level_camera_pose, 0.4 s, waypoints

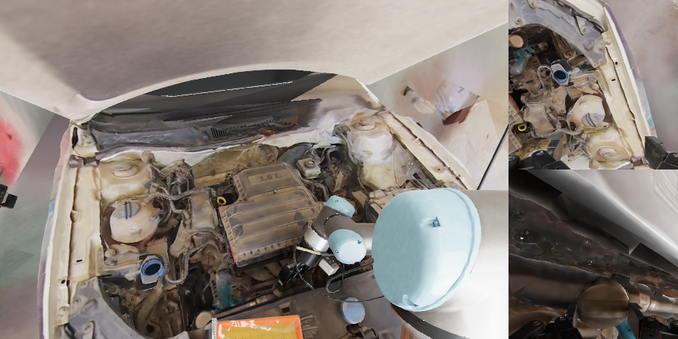R 96 799 432, -46 84 -28, -66 -54 -53, 58. L -470 342 338, 4 88 48, -100 2 4, 88. Camera 776, 0 62 78, 100 0 0
R524700358454584472434446447058 L383586334504588548400502504088

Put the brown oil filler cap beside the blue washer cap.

R528692360454584471435446447018
